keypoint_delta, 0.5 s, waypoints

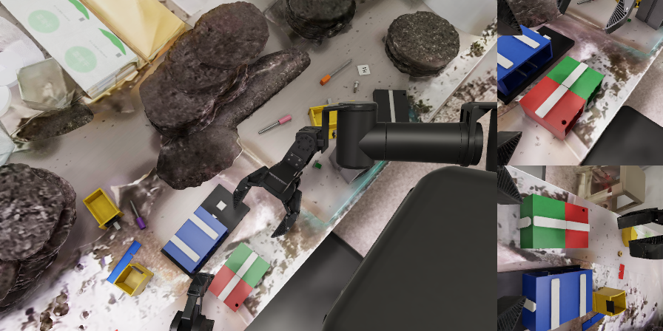R 3 853 139, -47 63 -61, -80 0 61, 102. L -79 832 -12, 22 80 56, -3 58 -82, 108. Camera 946, 0 95 31, 100 0 0

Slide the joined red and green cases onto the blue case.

R504513545485453472477452481 L527504531517495457453552471
